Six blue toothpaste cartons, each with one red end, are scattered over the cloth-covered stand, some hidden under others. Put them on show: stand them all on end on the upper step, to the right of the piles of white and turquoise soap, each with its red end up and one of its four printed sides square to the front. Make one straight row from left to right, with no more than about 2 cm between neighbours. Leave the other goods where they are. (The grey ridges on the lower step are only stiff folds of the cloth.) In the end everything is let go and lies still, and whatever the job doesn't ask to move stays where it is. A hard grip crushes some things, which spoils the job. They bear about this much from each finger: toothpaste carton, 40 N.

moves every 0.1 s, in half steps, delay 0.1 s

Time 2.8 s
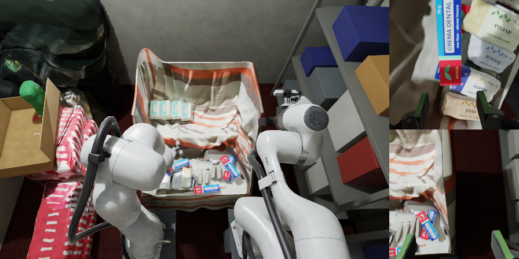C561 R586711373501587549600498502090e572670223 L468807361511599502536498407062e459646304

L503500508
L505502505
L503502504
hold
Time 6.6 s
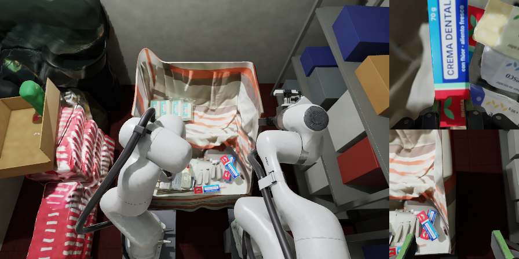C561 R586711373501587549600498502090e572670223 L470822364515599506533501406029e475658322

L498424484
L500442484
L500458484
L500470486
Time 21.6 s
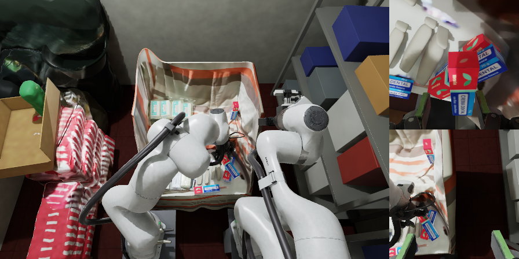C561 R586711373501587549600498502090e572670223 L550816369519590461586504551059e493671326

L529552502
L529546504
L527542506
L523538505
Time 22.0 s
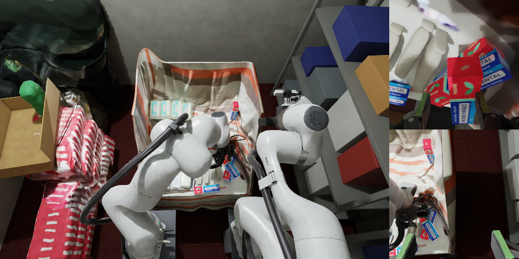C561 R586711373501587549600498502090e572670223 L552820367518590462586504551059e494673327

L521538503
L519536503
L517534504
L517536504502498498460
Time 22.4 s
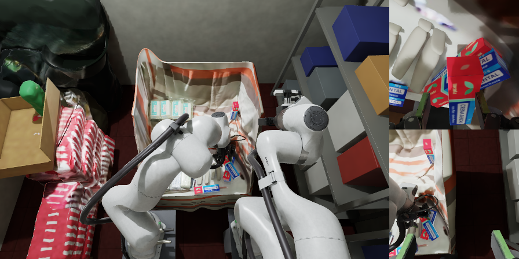C561 R586711373501587549600498502090e572670223 L552821368519590462586504551059e495674327

L517536504502498498460
L512534500502500498460
L505536495500502500460
L499538490498502500466
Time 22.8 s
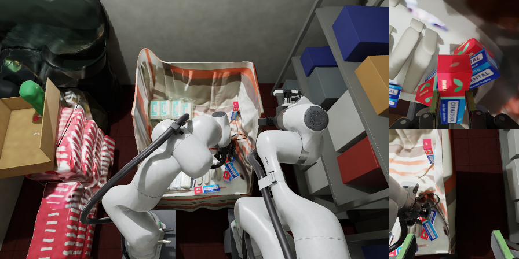C561 R586711373501587549600498502090e572670223 L555820369521591464585501553029e495674327

L496540486498502500476
L494532487496502503487
L492522489
L491502493
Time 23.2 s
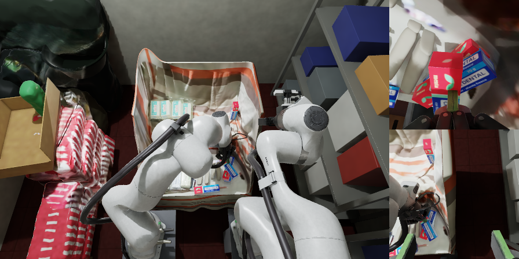C561 R586711373501587549600498502090e572670223 L555820370521591464585501553000e495674327

L487482496
L486460500
L482442504
L485438508
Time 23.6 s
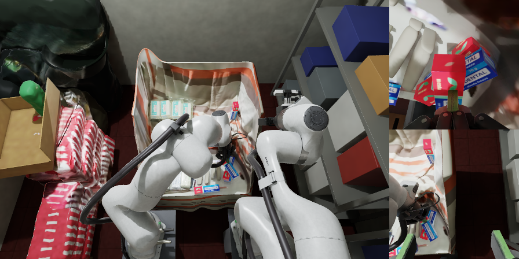C561 R586711373501587549600498502090e572670223 L555819370521590463585502553000e494673326

L485440506
L486456500
L485470496
L487482494
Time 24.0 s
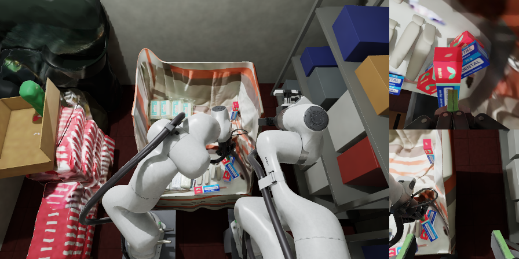C561 R586711373501587549600498502090e572670223 L554812372522590463585501552000e492670325

L487488494
L487490494
L489490493
L489490495
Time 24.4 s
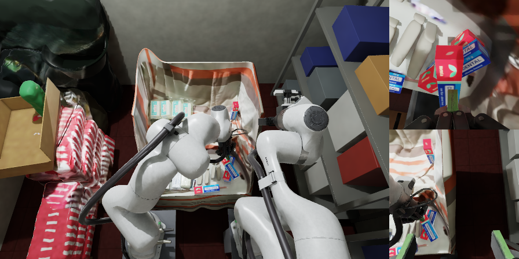C561 R586711373501587549600498502090e572670223 L554811372521590463585501552000e492670325

L492488497
L494490497
L496494499
hold
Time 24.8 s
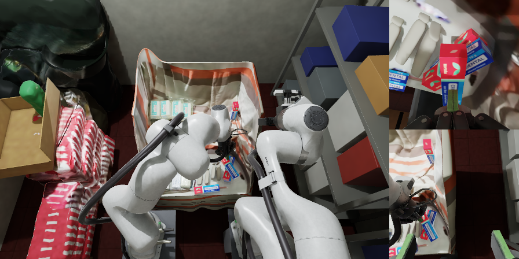C561 R586711373501587549600498502090e572670223 L553810371520590462585503552000e492669324

hold
hold
hold
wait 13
L502502502502500498540
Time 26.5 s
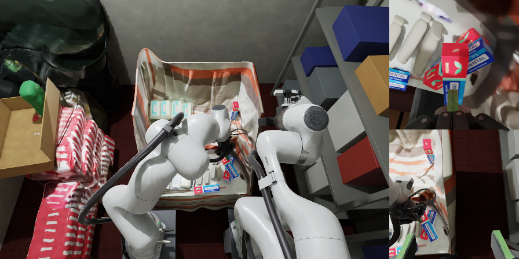C561 R586711373501587549600498502090e572670223 L552810371520590462585503552000e492668323

L502502502502500498540
L502502502502500498540
L502502502502500498540
L502502502502500498539
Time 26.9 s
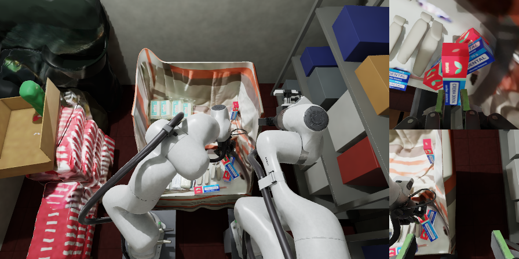C561 R586711373501587549600498502090e572670223 L552810371520590462585503552028e492668323

L502502502502500498529
L502502500500500498519
L502502500500502498509
hold
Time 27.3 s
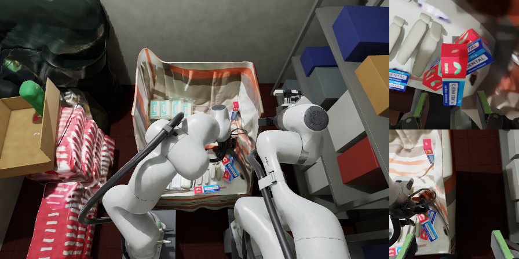C561 R586711373501587549600498502090e572670223 L553810371520591463585503552062e492668323

hold
hold
hold
hold
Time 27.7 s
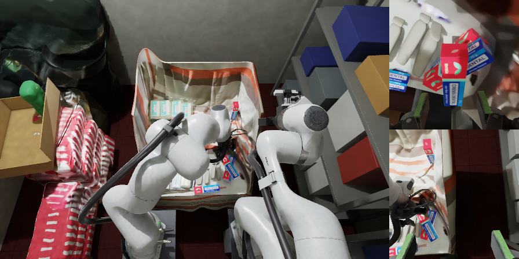C561 R586711373501587549600498502090e572670223 L553810371520591463586502551062e492669323

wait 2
L500510502502500502500
L500520502506500503500
L500534502515504508500
L500546500522508513500
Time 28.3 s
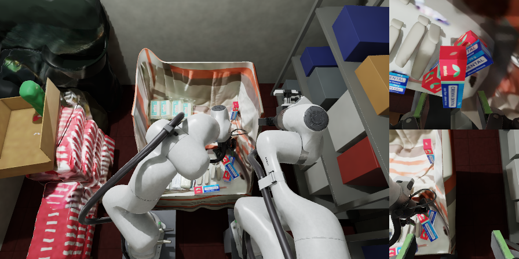C561 R586711373501587549600498502090e572670223 L553811372520591464586501552062e492669324

L499548494522508515500
L497546490518508516500
L493540491512504512500
L489534495508502511500
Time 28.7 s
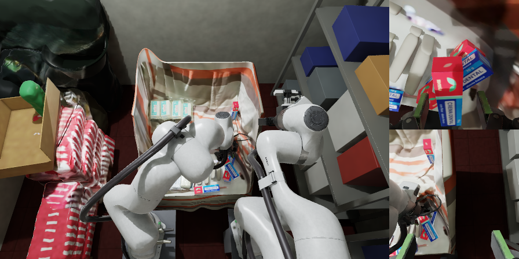C561 R586711373501587549600498502090e572670223 L555818371516594472588499548062e496672323

L488524500505500509500
L490518499503498508500
L494516499503500508500
L497516496503500506500
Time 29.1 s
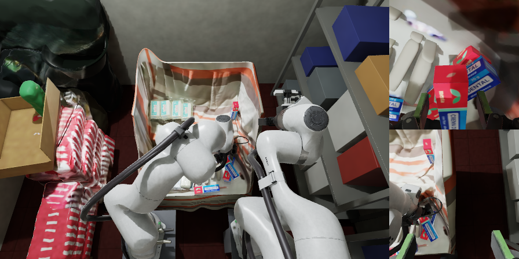C561 R586711373501587549600498502090e572670223 L554822370515595473588500548062e498674323

L500514498503500506500
L502514498503500506500
L502512498
L504510497
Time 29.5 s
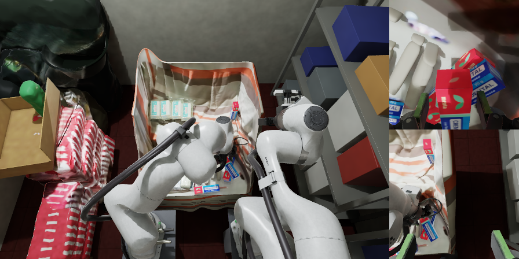C561 R586711373501587549600498502090e572670223 L553825370514595473588501548062e498675323

L504510499
L504506499
L504502501
L504500501503498504460
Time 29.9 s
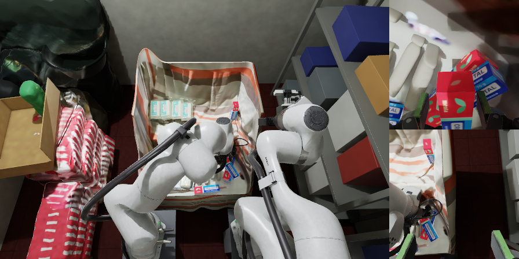C561 R586711373501587549600498502090e572670223 L553826369514595473588501548062e499675324

L505500503503498504460
L504500501503498504460
L504500501503498504460
L500500502503498504462
